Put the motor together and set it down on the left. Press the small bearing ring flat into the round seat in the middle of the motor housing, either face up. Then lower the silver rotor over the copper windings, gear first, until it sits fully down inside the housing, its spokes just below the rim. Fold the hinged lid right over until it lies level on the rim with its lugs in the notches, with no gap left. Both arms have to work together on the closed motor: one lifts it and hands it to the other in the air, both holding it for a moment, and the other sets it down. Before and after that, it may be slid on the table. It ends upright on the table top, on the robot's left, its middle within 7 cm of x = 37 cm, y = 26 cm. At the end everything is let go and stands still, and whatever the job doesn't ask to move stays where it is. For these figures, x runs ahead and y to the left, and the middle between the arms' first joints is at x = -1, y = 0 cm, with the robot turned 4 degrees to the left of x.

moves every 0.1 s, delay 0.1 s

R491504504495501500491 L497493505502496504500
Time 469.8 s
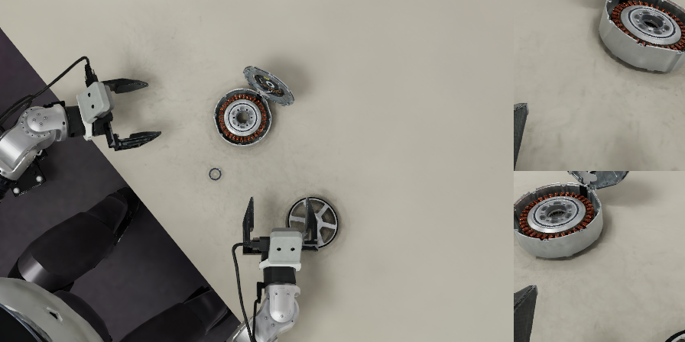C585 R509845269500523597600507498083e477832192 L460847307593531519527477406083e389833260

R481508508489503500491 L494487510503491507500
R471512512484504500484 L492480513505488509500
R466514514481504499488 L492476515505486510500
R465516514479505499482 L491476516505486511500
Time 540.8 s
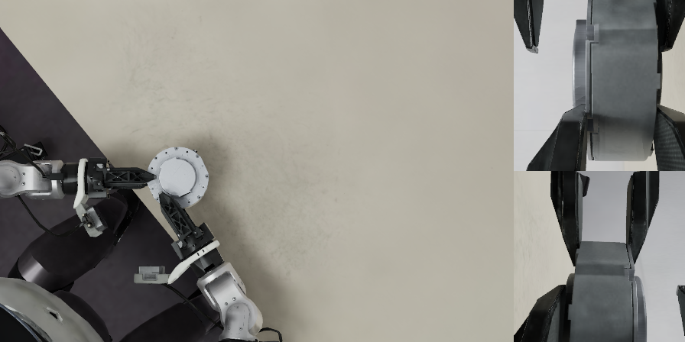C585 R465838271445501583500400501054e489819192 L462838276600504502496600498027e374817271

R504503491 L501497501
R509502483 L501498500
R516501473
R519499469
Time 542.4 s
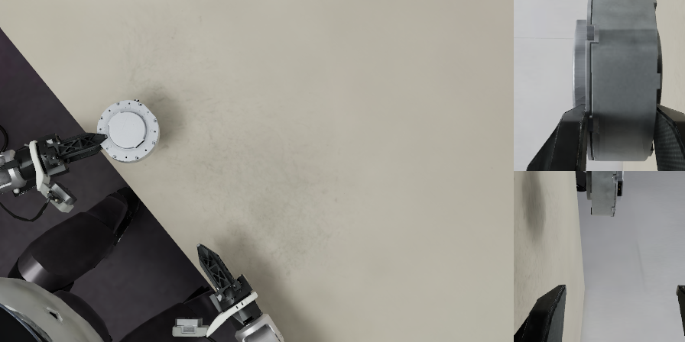C585 R480838251444500583500400501054e492811181 L442838293594502534499600498027e364810267

R502502498 L465504530501484501490
R501502499 L465510527501484502490e492499491
L465515525500485502490e494504490
L468515521501487502490
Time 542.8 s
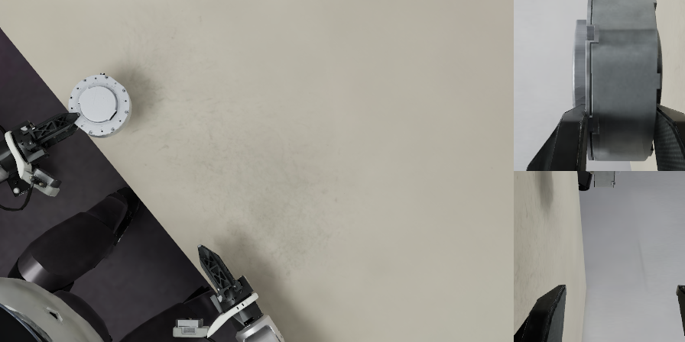C585 R480839251444501583500400501054e492811181 L431840302587501550500600497027e362808265

L475517515501490502490
L480520508501493502490
L482522504500495503490
L485520502500496504490
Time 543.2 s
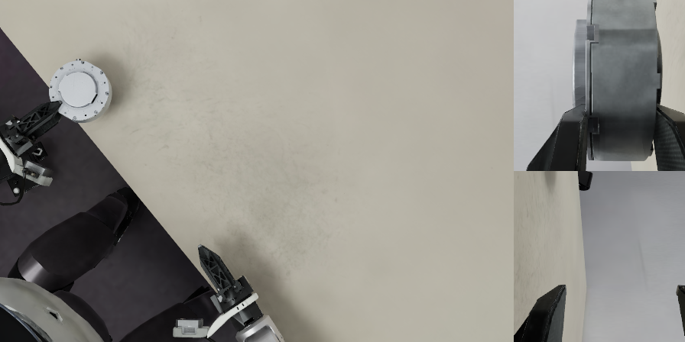C585 R480839251444501583500400501054e492811181 L424845307580500560502600498027e362811262

L490514500500498503490
L492513500500499503490
L492512500500499503490
L492513499500499503490
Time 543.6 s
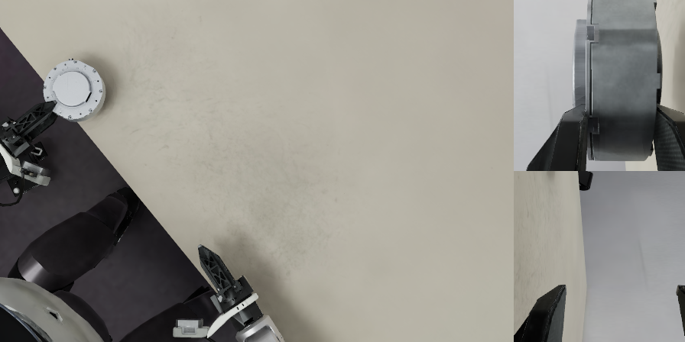C585 R480839251444501583500400501054e492811181 L422849307577500563502600498027e362814261

L491513499500499503490
L492512499500500503490
L492512499500500504490
L493510499500500504490
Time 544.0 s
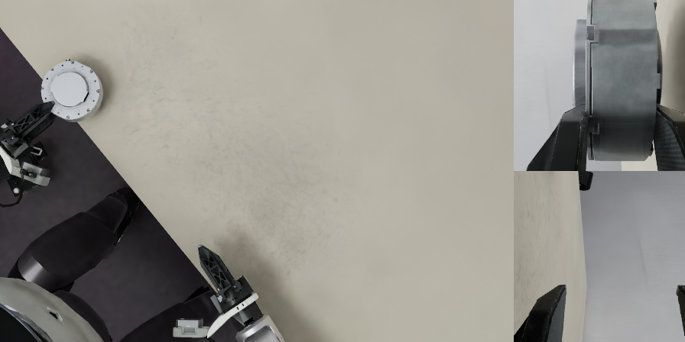C585 R480839251444501583500400502054e492811181 L420851308576500565502600498027e363816260

L494508499500500503490
L495506499
L496506498499501503490
L496506498499501503490
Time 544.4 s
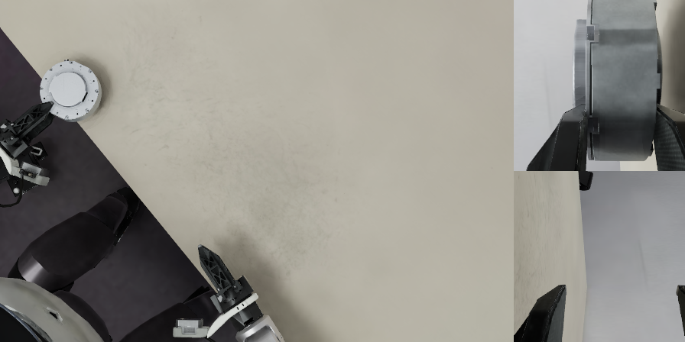C585 R480839251444501583500400502054e492811181 L420852308576500565502600498027e363816260

L496505498499501503490
L496505499500500503490
L497503499
L498503499
